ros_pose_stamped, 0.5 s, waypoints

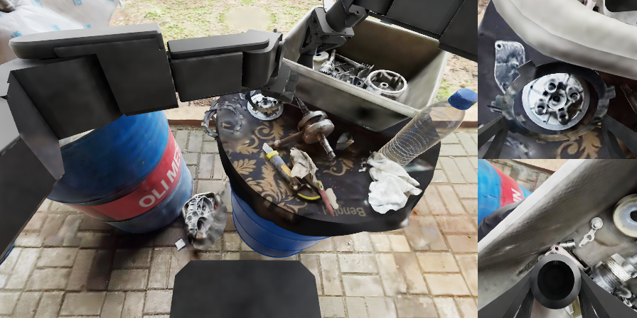R 757 -161 105, 24 36 -90, 36 -90 -27, 43. L 638 -41 57, 32 -15 -94, -34 -94 3, 98. Base. Camera 219 25 448, 50 0 -87, 0 -100 0
right_pose: {position: {x: 0.7569, y: -0.1610, z: 0.1048}, orientation: {x: -0.962, y: -0.159, z: -0.152, w: 0.164}}
right_gripper: {position: 0.0428}
left_pose: {position: {x: 0.6376, y: -0.0411, z: 0.0566}, orientation: {x: 0.970, y: -0.167, z: 0.174, w: 0.046}}
left_gripper: {position: 0.0983}
base: {forward: 0.0000, left: 0.0000, turn_left: 0.000}

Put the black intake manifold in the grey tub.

right_pose: {position: {x: 0.7581, y: -0.1604, z: 0.0924}, orientation: {x: -0.961, y: -0.159, z: -0.154, w: 0.164}}
right_gripper: {position: 0.0248}
left_pose: {position: {x: 0.6394, y: -0.0416, z: 0.0504}, orientation: {x: 0.970, y: -0.165, z: 0.174, w: 0.046}}
left_gripper: {position: 0.0832}
base: {forward: 0.0000, left: -0.0002, turn_left: 0.000}
